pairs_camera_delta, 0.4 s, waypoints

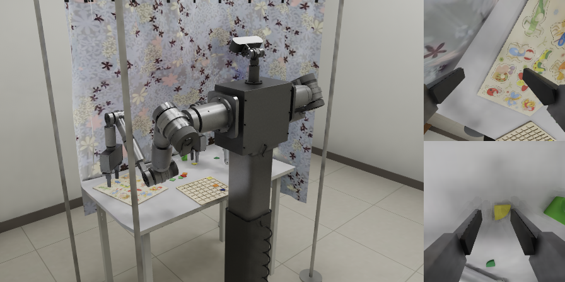R -99 103 2138, -1 94 35, -68 -27 68, 35. L -460 183 1738, -3 94 35, 16 -34 93, 80. Camera 868, 0 -94 -34

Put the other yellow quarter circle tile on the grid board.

R: position x=+3 y=+4 z=+12 rotation rx=-0.9 ry=-1.1 rz=-1.1 grip=-1 | L: position x=+0 y=+0 z=+0 rotation rx=+0.0 ry=+0.0 rz=+0.0
